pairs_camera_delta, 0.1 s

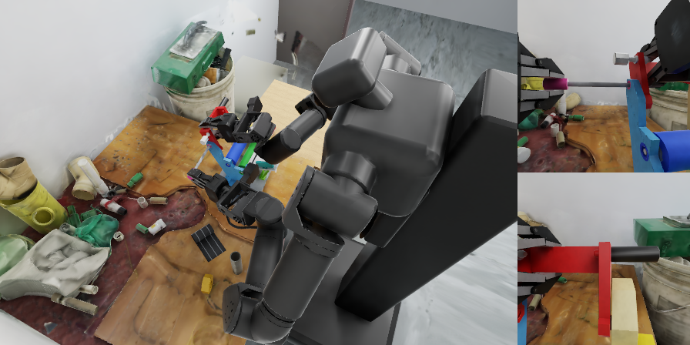R -174 -145 1063, -86 -4 51, 37 64 67, 35. L -199 10 986, -80 -41 44, 12 61 79, 18. Camera 1028, 0 -58 -82

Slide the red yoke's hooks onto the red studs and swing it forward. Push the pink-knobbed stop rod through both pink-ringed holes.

R: position x=+0 y=+0 z=+2 rotation rx=-0.1 ry=+0.4 rz=-0.2 grip=+13 | L: position x=+0 y=-1 z=+0 grip=-18
